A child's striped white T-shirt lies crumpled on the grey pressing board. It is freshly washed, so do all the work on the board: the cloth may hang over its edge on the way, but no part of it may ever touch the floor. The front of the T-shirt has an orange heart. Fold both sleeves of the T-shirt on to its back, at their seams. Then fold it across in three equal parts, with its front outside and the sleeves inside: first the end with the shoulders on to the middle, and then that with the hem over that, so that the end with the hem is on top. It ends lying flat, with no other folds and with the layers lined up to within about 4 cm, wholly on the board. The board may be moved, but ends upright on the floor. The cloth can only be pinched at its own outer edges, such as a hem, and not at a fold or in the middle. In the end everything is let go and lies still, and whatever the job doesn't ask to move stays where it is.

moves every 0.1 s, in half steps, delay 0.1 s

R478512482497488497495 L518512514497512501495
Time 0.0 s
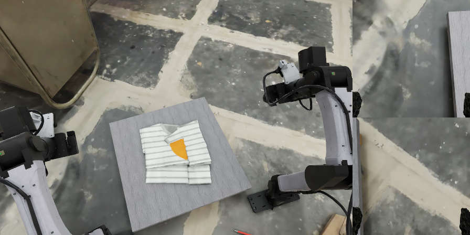C557 R590659378489588546597501523094 L409658329488587548597500524094

R459526464494478492495 L535524528497524501495
R448532454492472491500 L545532538497528503500
R446528445495468488494 L545532544499532504495
R451524444498468487494 L545528550501534504495
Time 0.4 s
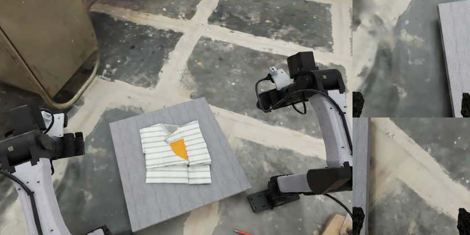C557 R583664373485590540594501533088 L415662332494589546599500514089

R455524445499468485500 L540526551503534505500
R454528447497468484495 L544528552503536505495
R454530447497468484495 L550530554503536503495
R458530448496472486500 L548526551503536503500
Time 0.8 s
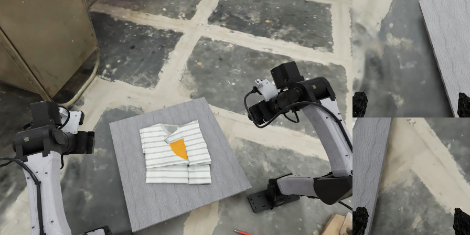C557 R573669365483592534586498551081 L422667338500590544600501497083

R458530448496472486494 L552528553502536501494
R456530448498472487494 L554528553502538501495
R459528451498476487500 L555528550502538501500
R459528451498476487494 L557530550503538499495
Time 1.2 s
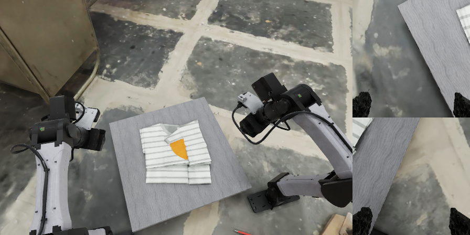C557 R564675356483595526574495567075 L429673344505591542598503480077

R456528454497476489494 L559532551503540499495
R457530457497478489500 L556530548503538499500
R455534456495478488494 L560532549501540498494
R453538457496476486494 L562532548501540498494
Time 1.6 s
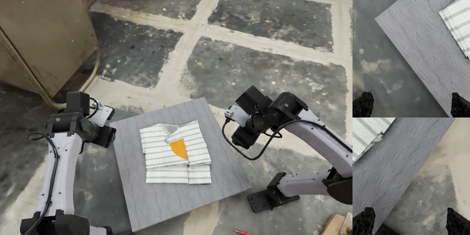C557 R556680347483597520561494579068 L437678350511592538593504463071

R454538462496478486500 L559528546501538498500
R452538459496476486494 L562524549503540497495
R450538459496476486495 L563518552503540497495
R452538459495476488500 L561510553506540496500
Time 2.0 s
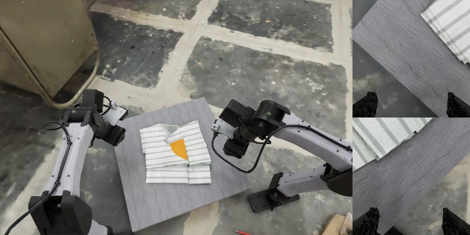C557 R547685339486598514546494588060 L444686355517594531585502447064

R452540459494474486494 L562510554506540496495
R451540457494474486494 L563514552506542496495
R451538457494474487500 L562514549506540496500
R448536454493472489494 L564516548504540495494
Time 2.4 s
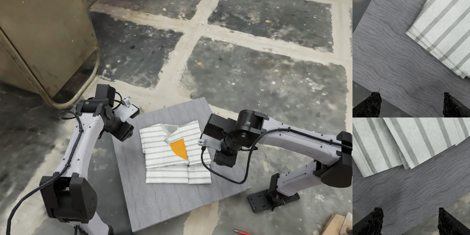C557 R538692332492599508531494595054 L452691362521594526574502433058

R444532452492470491495 L566518549502540494494
R444528452492470491500 L563516546502538494500
R437526448492468493494 L564520542499540496495
R439522449489468494494 L562520535497540495495
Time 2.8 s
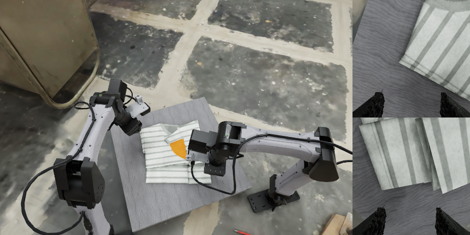C557 R531699325498600505517495598048 L459696370525594522561502421052

R445520450489468494500 L558518529496538494500
R459514459491474495500 L546516513493530496500
R475504473492482498500 L541514505493526496495
R489496482494490500500 L537512502491524495495
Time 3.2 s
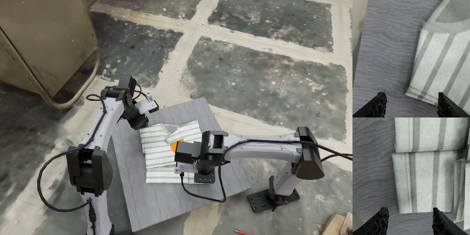C557 R522703320500600503504497600044 L466700377528594519549504413048

R495494488494492500500 L537512502491522495500
R495494488496494501500 L536512499491520495500
R497494489496494499500 L532512493491518495500
R497494489496494499500 L530510493491516495500
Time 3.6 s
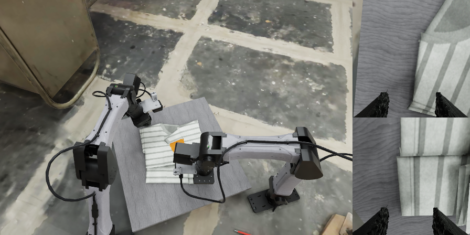C557 R522703319500600502502498600044 L469702380529594517541504409044

R499494489496496499500 L529508495491516495500
R502498492497496497500 L529510495491516495500
R506502494 L528510492489514494500
R508502496 L523508487489512494500
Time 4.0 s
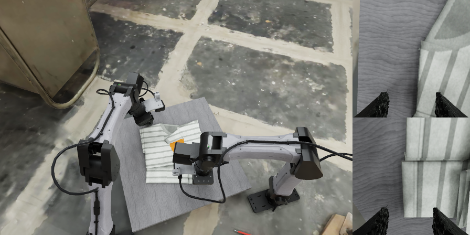C557 R520702318498600501500499600044 L471703382529595515536504407044

R509500499 L519504485489508494500
R506500500 L516502482491506495500
R504498499 L518500485491506495500
R504500501 L518502485491506495500
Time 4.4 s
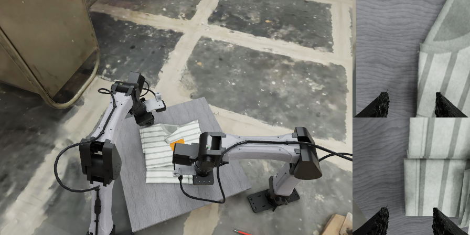C557 R521702318500600500500500600044 L472704382529595514535503406044

L518502485491506495500
L514504488493504496500
L508504490495502496500
L504502495
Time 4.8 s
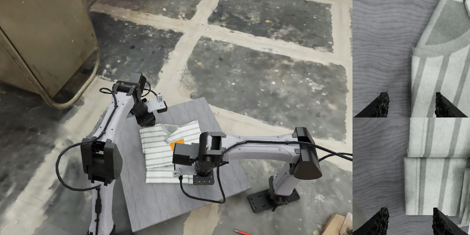C557 R521702318501600500500500600044 L474704381531595511533500406044

hold
hold
hold
hold
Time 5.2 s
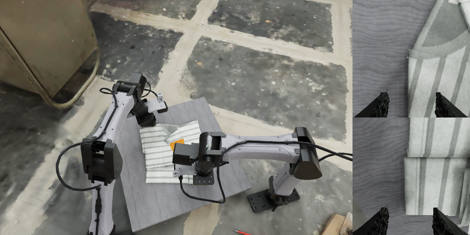C557 R521702318501600500500500600044 L474704380532594510532499405044

R501510498500502500488 L496514501500500500488
R499520496500502500488 L496528501500500500488
R500532494500502500494 L496528501500500500493
R499540496 L496514507
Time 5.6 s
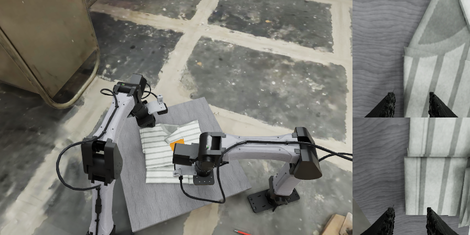C557 R522703317501600500499500600033 L474706378531595506532496405033

R493540496 L497508516509500499500
R489534496 L497514516509500499500
R486530498500502506500 L498522512507500498500
R489524496 L498512514507500498500
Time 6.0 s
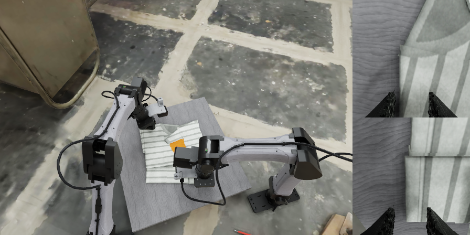C557 R523707317503600500499500600032 L474710378531595505532495405033

R489524496 L499506515509498499500
R490526497 L499506516509498499500
R490526497 L498510514509498499500
R490526497 L496512513509498499500
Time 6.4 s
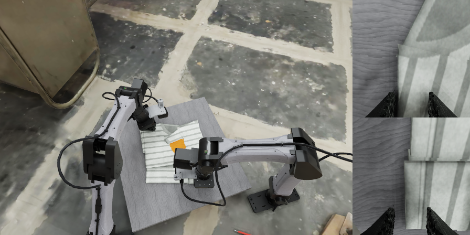C557 R523710317502600500499500600032 L474712378532595505532495405033

R490524497 L496516513508498501500
R492522499499502502490 L494514511508498502490
R494518500499502502490 L495514509506498502490
R494516500499502502472 L494514511507498504471
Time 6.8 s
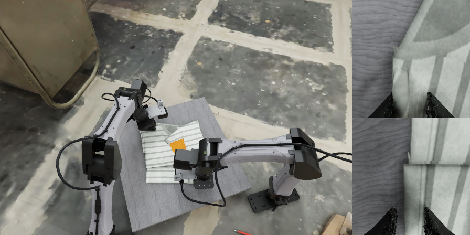C557 R522711317502600500499500600026 L475712378533594506532495405029

R494514500499502504477 L492516510507498504473
R494514500499502502490 L491516501503498505490
R494514500499502502490 L492514499500498506490
R494510500499502502490 L490514497500498506490
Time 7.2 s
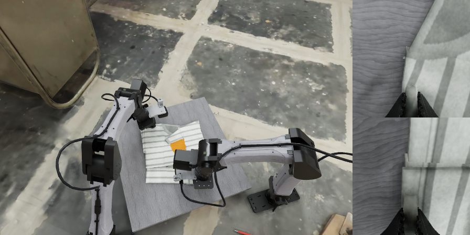C557 R522712317502600500499500600011 L475712380534594509532497405012

R496510499 L490514497500498506490
R498508499 L490514497500498506490
R498508499 L492512499500498506490
R498508499 L492512499498498506490
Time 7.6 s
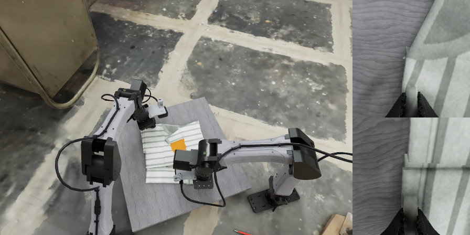C557 R522712317502600500499500600011 L475712380535593510532498405012

R498508499 L490512497498498506490
R498506499 L490512499498498506490
R498508499 L492512499498498506490
R498506499 L492512499498498506490
R498506499 L492512499498498506490
R498506499 L492512499498498506490
R498506499 L492512498
R498506499 L492510498
R498506499 L492512498
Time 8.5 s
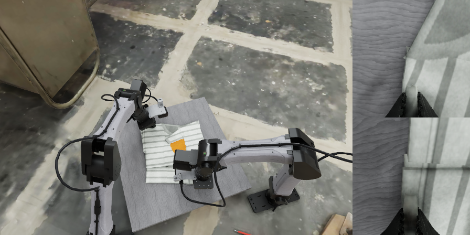C557 R522712317502600500499500600011 L475712380535593510532498405012

R498508499 L492510498
R498506499 L492510498
R498506499 L492512498
R497496495 L489482494
R496486492500498500490 L486452491498496506490
R494482486500494500490 L480424489498496506490
R490478478499492502490 L478398489501494503490
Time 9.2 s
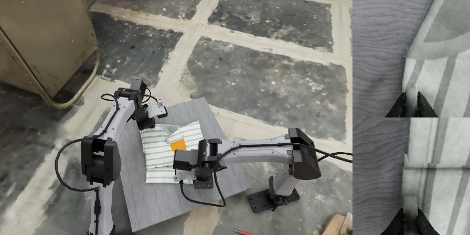C557 R522712317502600500499500600011 L474711379533594509532498405012

R486474472499488502490 L480390489504494501490
R486474470499488502490 L467398491510492501490
R486474470499488502490 L451398497516488503490
R491476470500488500490 L441398502520486502490
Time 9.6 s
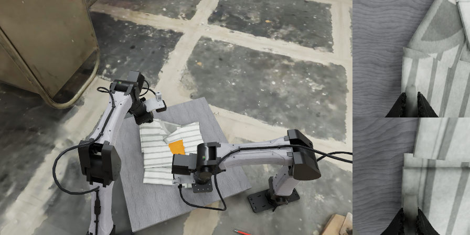C557 R520711314501600500494500600011 L473700379531594511533500406012

R492478468500486500490 L429406523525484502490
R492478468500486500490 L424418540525484500490
R494478473500488500490 L431434543523488499490
R495478475501490498490 L440472544513490498490
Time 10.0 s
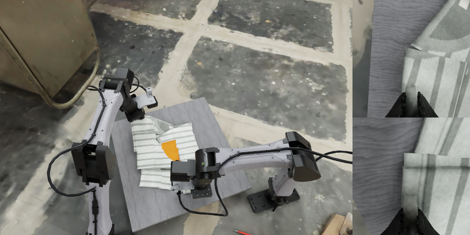C557 R519711309500600500488500599011 L463695382529594517540504408012

R495480477501490498490 L450512543504492499490
R497480478501490498490 L462534540499494497490
R499480479501490498490 L472548529493496496490
R500480481501490498490 L482538522496500494490
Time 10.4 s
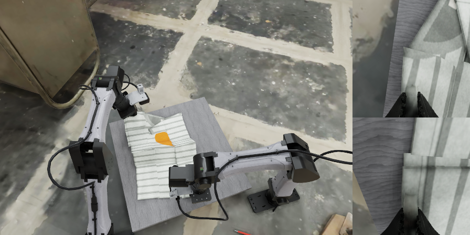C557 R517711306500600500484500599011 L455699386527595517545503411012

R499480483501490498490 L490522518500500494490
R499480483501490498490 L497512516504502493490
R499482485501492498490 L498512512504502493490
R500482487501492498490 L498514512504500493490
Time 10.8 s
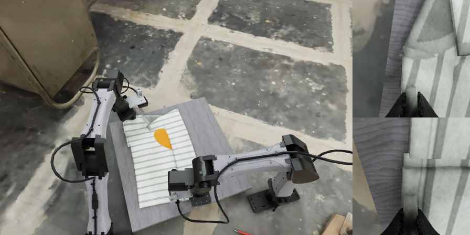C557 R517711304500600500481500598011 L454706387527596512545498411012

R499482489501492498490 L499508515505500491490
R501480492500492500490 L499496516509500492490
R499482491500492500490 L501494517509500492490
R499484489500492500490 L501498515507500492490
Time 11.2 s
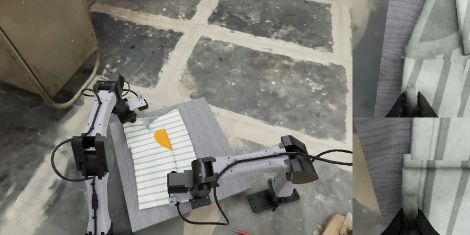C557 R517712303500600500480500598011 L453711386527596510545497411012

R497484489500492500490 L499496515509500492490
R497486489500492500490 L499498515507500492490
R497486491500492500490 L497496510506500494490
R498486493500492500490 L492494504
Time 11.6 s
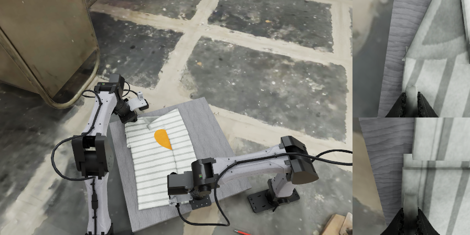C557 R517712302500600500479500598011 L454712388530595512545498411012

R498486493500492500490 L491492501
R498486493500494500490 L489492501
R498486493500494500490 L489492501
R497486495 L490492499
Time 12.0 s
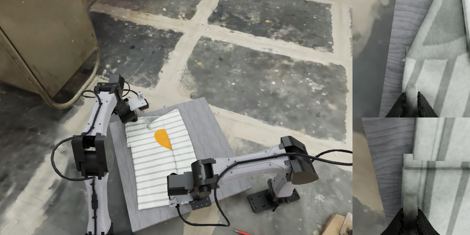C557 R516712301500600500478500597011 L454712388530594513545498411012

R501488498 L492492499
R503492499 L496492499
R504496499 L498494499
R504498499 L500494500
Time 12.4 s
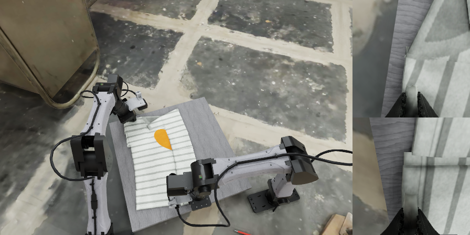C557 R516710301500600500476500597011 L453712388530594513545498411012

L500494500
L500494500
L502494501
L500494500
L500494500
L500494500
L500494500
L500494500
R500498500500500500533 L500494500
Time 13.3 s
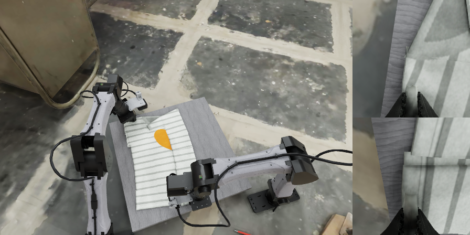C557 R516710301500600500476500597011 L453712388530594513545498411012

R500496500500500500533 L500496500
R500496500500500500524 L502496501
R499496502 L502496501
R497492501 L502496501
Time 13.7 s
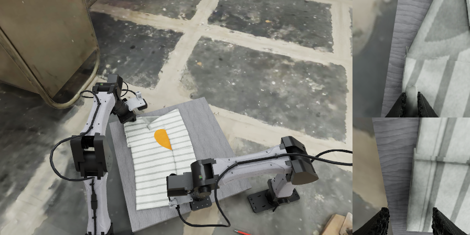C557 R517710301501600500476500597043 L453712388530594513545498411012

R497488501 L500496500
R497470501 L502496501
R499456502 L502496501
R501432503 L500496500
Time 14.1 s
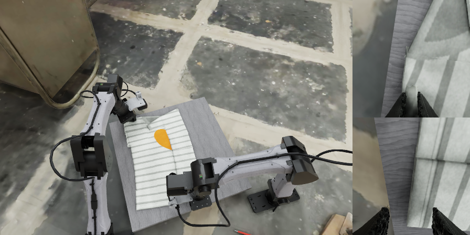C557 R516708301500600500476500597043 L453712388530594513545498411012

R506420502
R495444530503512503500 L502496501
R484476556506524508500
R488502557506524506500
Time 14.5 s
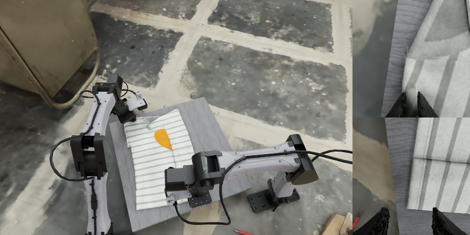C557 R513697301496600500476499597043 L453712388530594513545498411012

R475506572510532514500
R460508579512536521500
R461510569513532519500
R453510581515536524500
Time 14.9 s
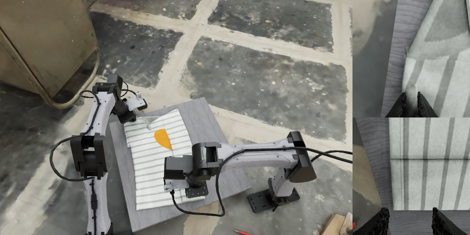C557 R511697308493600501488499599043 L453712388530594513545498411012

R448510588517540525500
R455512580516536522500
R451512587517538525500
R447516592517540525500
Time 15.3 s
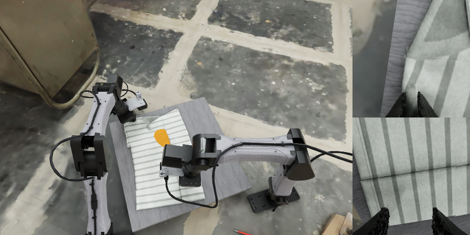C557 R506697317485599505502495600043 L453712388530594513545498411012

R455516582517536520500
R450516591518538523500
R444518595517542525500
R452516583516536522500
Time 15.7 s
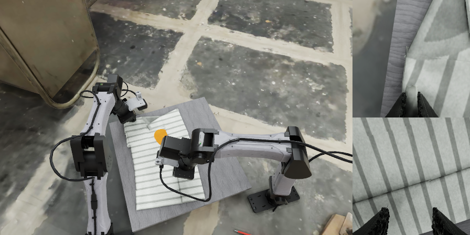C557 R501697325477597512516492598043 L453712388530594513545498411012

R449516593518540523500
R445514598519542525500
R453512588516538522500
R450508597517542526500
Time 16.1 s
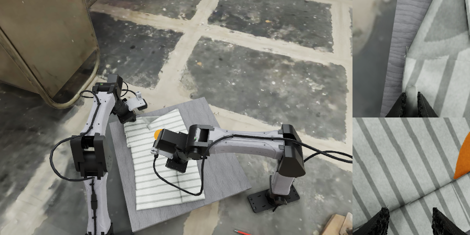C557 R495700334473594519531490595043 L453712388530594513545498411012

R444502602520544530500
R450498591519538527500
R445498598520542530500
R438490606521544532500
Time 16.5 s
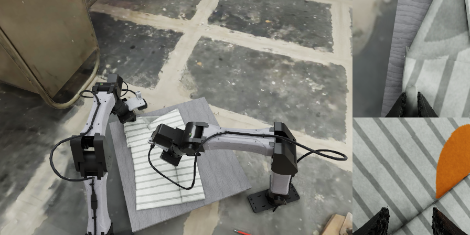C557 R490702343470592526544490589043 L453712388530594513545498411012

R444484595519540531500
R441484603521542534500
R442484607522546535500
R447482598520540530500
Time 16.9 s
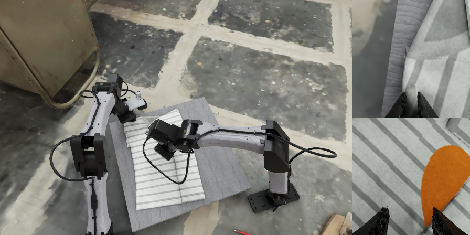C557 R485704352466588534557491581043 L453712388530594513545498411012

R448484601519542531500
R453482598520540530500
R453482598522540530500
R465482583519534525500
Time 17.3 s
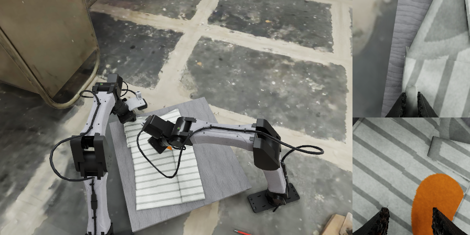C557 R478704360464584541568493573043 L453712388530594513545498411012

R471482577517532525500
R472480573517530525500
R472480573518530523500
R475482572517528520500
